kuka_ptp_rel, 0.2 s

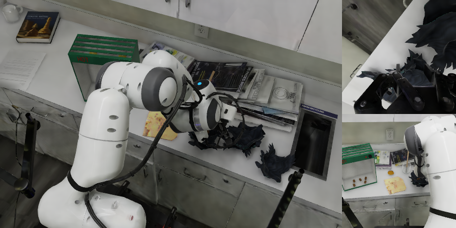R joints 16 47 -26 -115 -19 165 59, 602 -155 84, 9 -39 -91, 70 68 -22, 56. Camera -135 -285 1227, 52 28 -80, 47 -88 0

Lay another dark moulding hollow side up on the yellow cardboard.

PTP_REL {A1 -0.39, A2 2.32, A3 -0.08, A4 0.90, A5 0.06, A6 1.86, A7 0.67}
GRIP(56.1)
